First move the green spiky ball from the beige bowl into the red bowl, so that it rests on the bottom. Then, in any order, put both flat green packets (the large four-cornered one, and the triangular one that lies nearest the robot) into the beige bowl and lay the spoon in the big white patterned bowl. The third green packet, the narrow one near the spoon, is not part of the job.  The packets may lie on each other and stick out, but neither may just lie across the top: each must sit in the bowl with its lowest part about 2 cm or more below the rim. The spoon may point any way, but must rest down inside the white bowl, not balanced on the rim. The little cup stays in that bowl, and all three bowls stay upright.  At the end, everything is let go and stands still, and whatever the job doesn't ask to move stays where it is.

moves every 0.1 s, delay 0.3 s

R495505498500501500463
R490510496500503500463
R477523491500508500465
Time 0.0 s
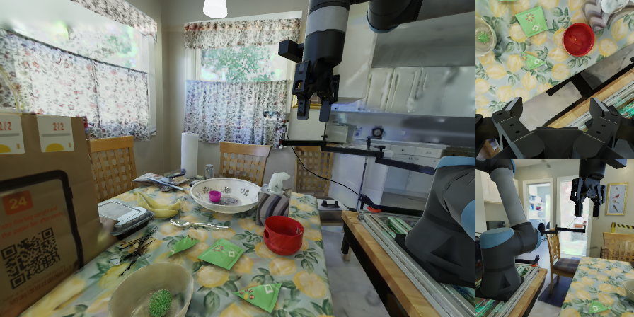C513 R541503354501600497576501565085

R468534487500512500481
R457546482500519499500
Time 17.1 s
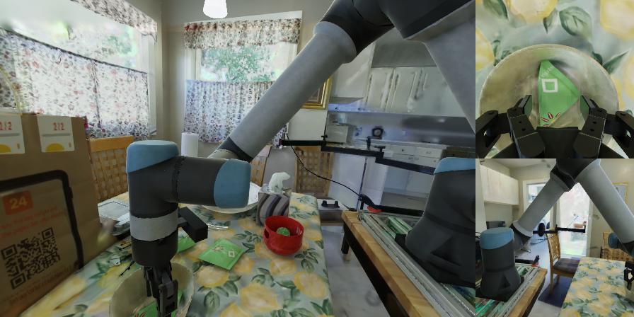C513 R467593323500600500563499422062

R517466531500494501500
R527480547500491500500
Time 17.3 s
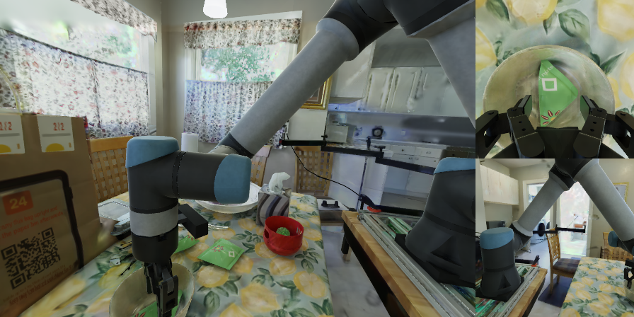C513 R468589323501600500563499422062

R536500561500487500523
R537508563500485500523
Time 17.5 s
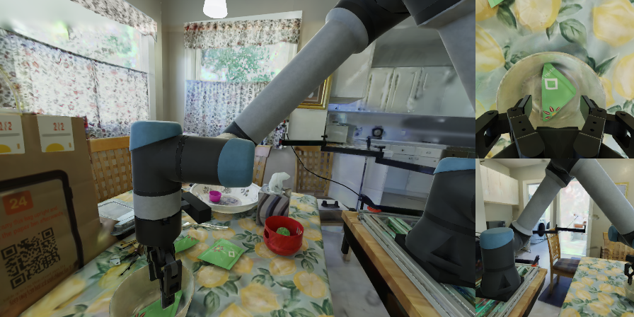C513 R470582326500600500565500424062

R539516566500484501522
R538516566500484501508
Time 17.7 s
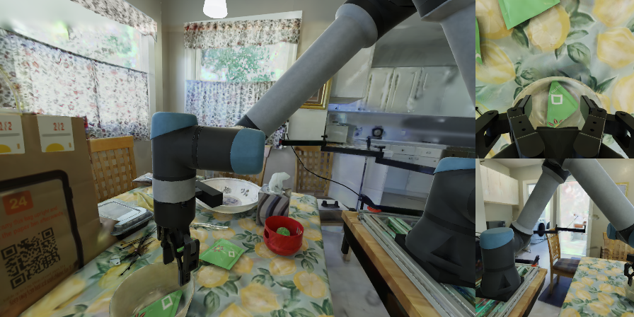C513 R476581337501600500571499429064

R535517561500487501500
R532518555501489500500
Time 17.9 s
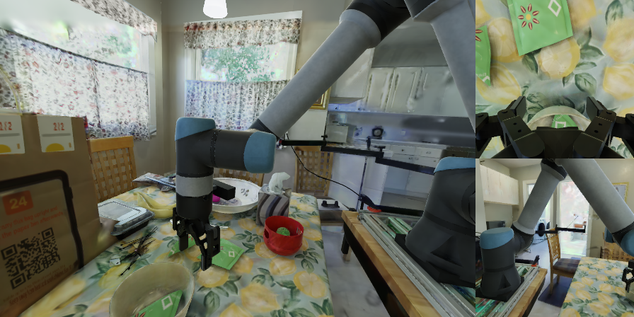C513 R483584348501600500578499437085

R522516537501495500500
R514516523
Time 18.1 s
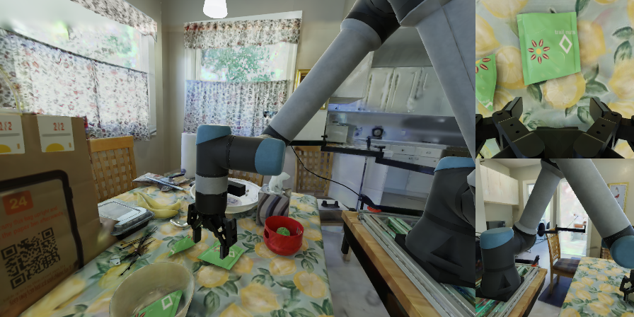C513 R490588360500600500583499445085

R505509508
R503504504
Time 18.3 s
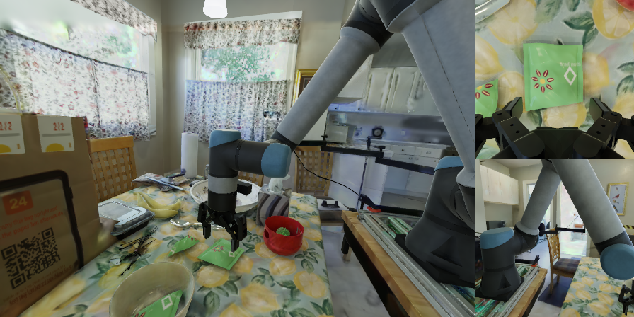C513 R495591368500600500586500449085

hold
hold
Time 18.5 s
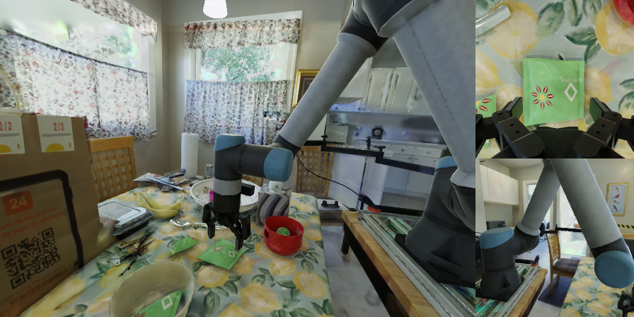C513 R496593370500600500586500449085

R500505501
R499510502
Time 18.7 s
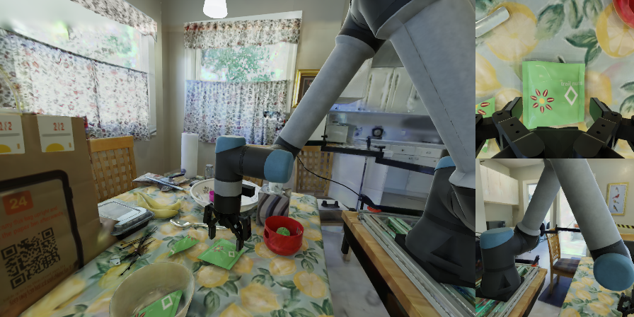C513 R496594370500600500586500449085

R499518501
R499521502
R499518501
R499513501
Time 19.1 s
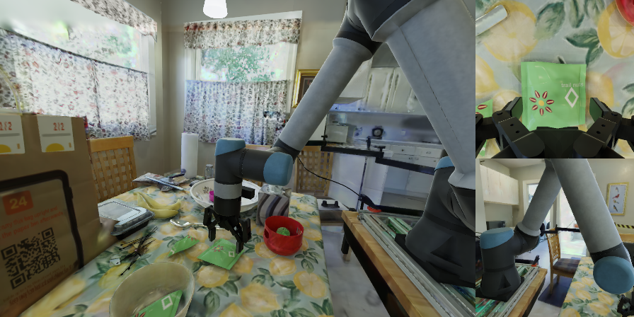C513 R496597370500600500586500449085

R499505501
R499502501
